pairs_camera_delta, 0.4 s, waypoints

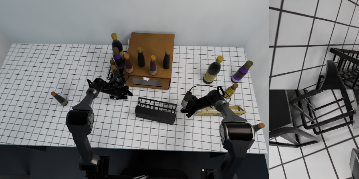R 281 123 1007, -50 38 77, 49 -61 62, 0. L -39 38 1045, 71 29 64, 69 -43 -58, 38. Camera 1029, -10 -43 -90

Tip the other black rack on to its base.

R: position x=-2 y=+0 z=+0 rotation rx=-0.3 ry=-0.4 rz=-0.2 | L: position x=+13 y=+19 z=+13 rotation rx=-5.3 ry=+3.9 rz=-0.9 grip=+1
